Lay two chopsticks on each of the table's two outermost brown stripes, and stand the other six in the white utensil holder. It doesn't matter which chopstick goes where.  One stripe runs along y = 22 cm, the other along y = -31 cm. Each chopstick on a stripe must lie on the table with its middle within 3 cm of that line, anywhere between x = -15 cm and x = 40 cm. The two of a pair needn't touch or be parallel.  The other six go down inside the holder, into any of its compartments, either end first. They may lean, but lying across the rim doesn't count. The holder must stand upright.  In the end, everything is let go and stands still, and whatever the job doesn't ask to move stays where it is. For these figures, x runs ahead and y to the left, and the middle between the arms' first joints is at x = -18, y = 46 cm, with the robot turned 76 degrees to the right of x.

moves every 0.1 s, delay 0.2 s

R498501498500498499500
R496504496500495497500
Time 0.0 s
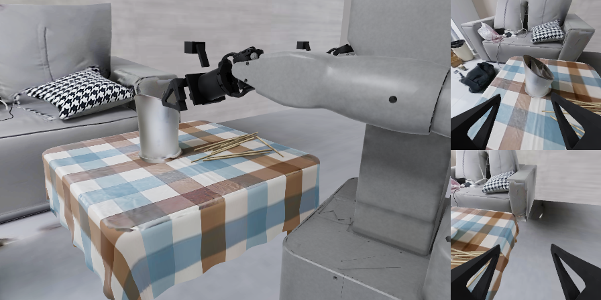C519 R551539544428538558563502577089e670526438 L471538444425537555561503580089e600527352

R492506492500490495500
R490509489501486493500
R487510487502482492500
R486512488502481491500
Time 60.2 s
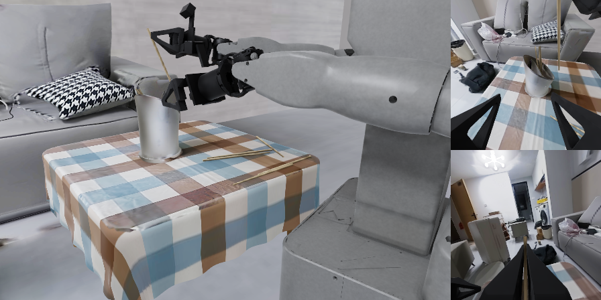C519 R450502477416476451446521581005e603527493 L471538444425537555561503580089e600527352

R498526497497501501496
R500530500
R501532499
R501532500
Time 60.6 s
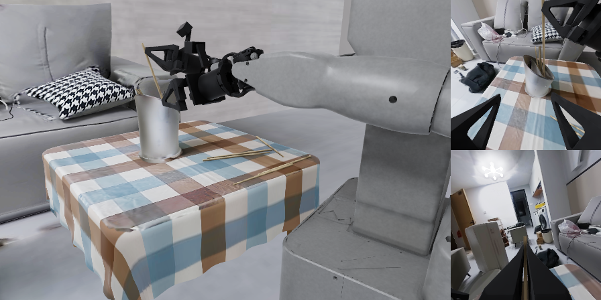C519 R447512475416469455447524581005e600528486 L471538444425537555561503580089e600527352

R501531500
R501524499
R501520497
R500516496
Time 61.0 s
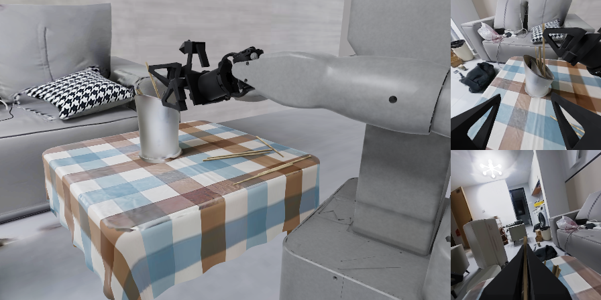C519 R448524478416470455448525582005e601528486 L471538444425537555561503580089e600527352

R500515496
R500512497
R500509497
R501509497
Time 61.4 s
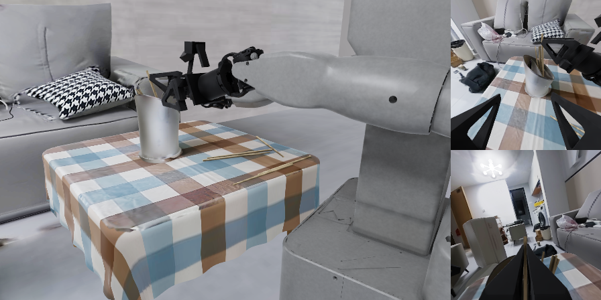C519 R448529477416469455448525582005e600528485 L471538444425537555561503580089e600527352

R501509497
R500509497
R500507497e500499505
R500504496500500500514e500499505
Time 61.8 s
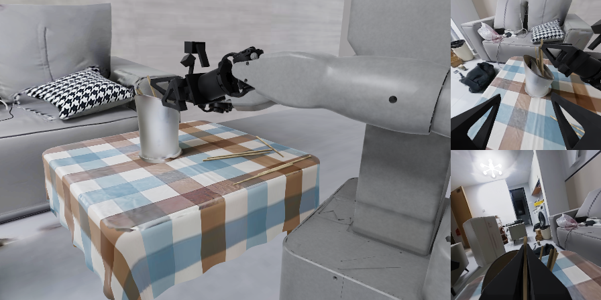C519 R448532477416469455448525582005e599528484 L471538444425537555561503580089e600527352

R500501498501500500514
R499500502501501501512
hold
hold
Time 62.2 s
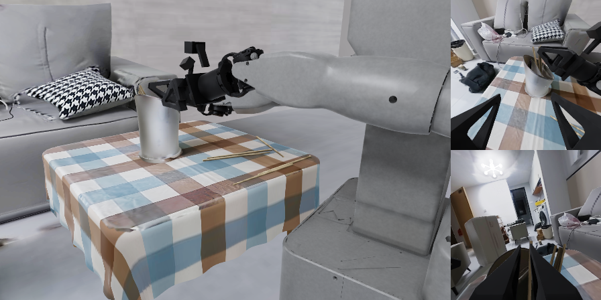C519 R448533474417469455447525581016e599528485 L471538444425537555561503580089e600527352

hold
hold
hold
hold
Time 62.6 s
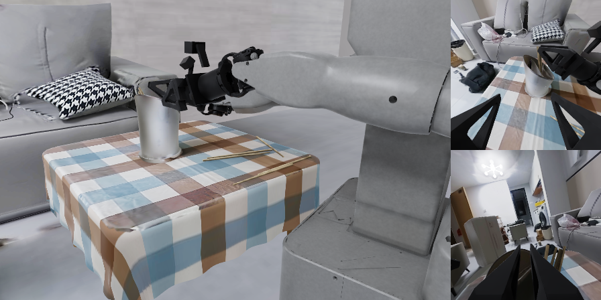C519 R448533475417468455447525581017e599528486 L471538444425537555561503580089e600527352

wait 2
R504501501501498499500
R508501502503497499500
R517501509508493498500
R524500513512490497500
R529503515515488496518
R532505515516488496518
R534510509516487496511
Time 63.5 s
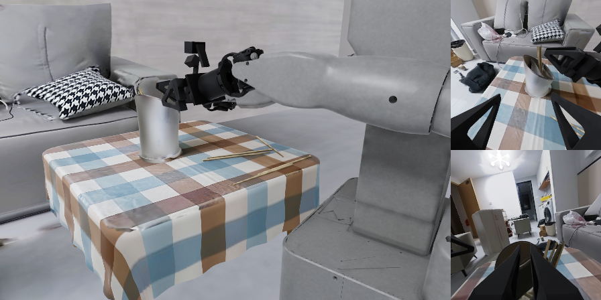C519 R455534477421476443439517577020e604527493 L471538444425537555561503580089e600527352

R535514501515487496500
R535517498515487496500
R535516498516487496500
R534515499516487496500
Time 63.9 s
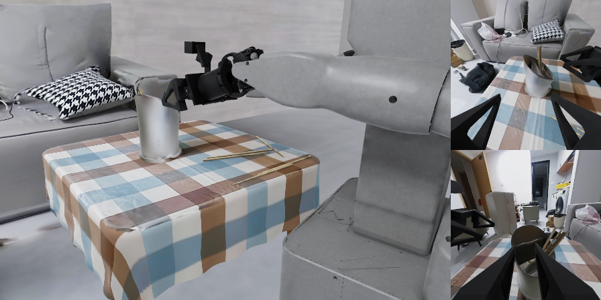C519 R468538479432494427427505568034e611525506 L471538444425537555561503580089e600527352

R534514500515487496500
R535515501515487496500
R535515499516487496500
R535514499516487496500
